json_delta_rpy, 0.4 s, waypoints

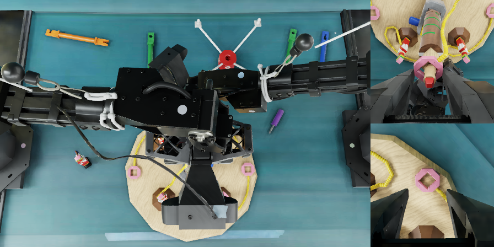R 77 -7 53, 11 12 -99, 71 -70 0, 41. L -52 -12 238, 1 1 -100, -1 100 1, 29. Camera -160 12 775, 28 -1 -96, 0 -100 1

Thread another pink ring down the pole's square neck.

{"right": {"position": {"x": 0.0, "y": 0.1, "z": -0.3}, "rotation": {"roll": 0.2, "pitch": 0.0, "yaw": 0.0}, "grip": 0.60}, "left": {"position": {"x": 1.9, "y": 4.0, "z": -6.1}, "rotation": {"roll": -0.2, "pitch": 0.1, "yaw": -0.6}, "grip": 0.27}}
